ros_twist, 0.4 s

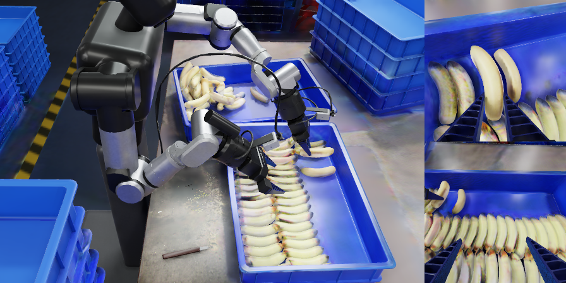R 440 -225 154, 80 10 -59, 13 -99 0, 103. L 586 -15 66, 51 -24 -83, -21 -97 15, 30. Camera 243 -1012 1001, 0 74 -67, 100 1 2

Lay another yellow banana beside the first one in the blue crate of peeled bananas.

right_twist: {linear: {x: 0.000, y: 0.000, z: 0.000}, angular: {x: 0.00, y: 0.00, z: 0.00}}
right_gripper: {position: 0.103}
left_twist: {linear: {x: 0.003, y: -0.003, z: -0.051}, angular: {x: 0.00, y: 0.00, z: 0.00}}
left_gripper: {position: 0.000}
